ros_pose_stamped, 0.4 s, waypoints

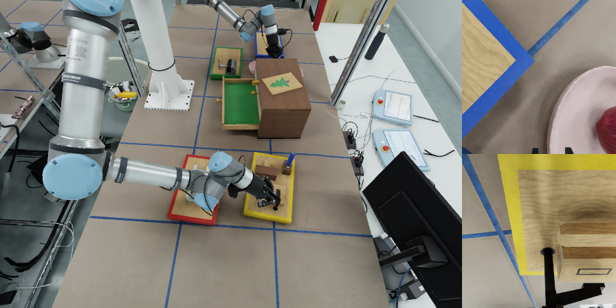R 583 -729 133, 73 -10 -67, 14 99 1, 12. L 657 312 62, 32 -32 -89, 64 -62 46, 30. Camera 415 -1131 1006, -2 57 -82, 100 5 1
right_pose: {position: {x: 0.5830, y: -0.7294, z: 0.1325}, orientation: {x: 0.065, y: 0.912, z: -0.024, w: 0.403}}
right_gripper: {position: 0.0118}
left_pose: {position: {x: 0.6574, y: 0.3124, z: 0.0615}, orientation: {x: 0.896, y: 0.377, z: 0.088, w: 0.217}}
left_gripper: {position: 0.0299}

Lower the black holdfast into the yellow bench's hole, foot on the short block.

right_pose: {position: {x: 0.5830, y: -0.7302, z: 0.1240}, orientation: {x: 0.065, y: 0.912, z: -0.024, w: 0.403}}
right_gripper: {position: 0.0002}
left_pose: {position: {x: 0.6573, y: 0.3125, z: 0.0616}, orientation: {x: 0.896, y: 0.377, z: 0.088, w: 0.217}}
